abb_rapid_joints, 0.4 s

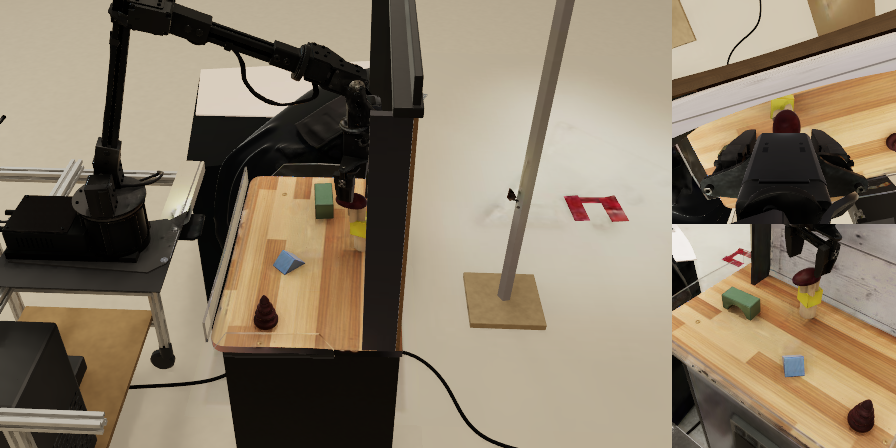R joints 8 15 7 2 67 23, 345 40 120, 0 1 -100, -29 -96 -1, 56. Camera 354 -801 712, -3 78 -62, 100 4 0
MoveAbsJ [7.8,15.3,7.1,1.6,67.0,22.9], vmax, fine, tool0;
g_MoveTo 56.0;

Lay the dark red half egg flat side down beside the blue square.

MoveAbsJ [7.6,17.1,9.0,1.7,63.9,22.6], vmax, fine, tool0;
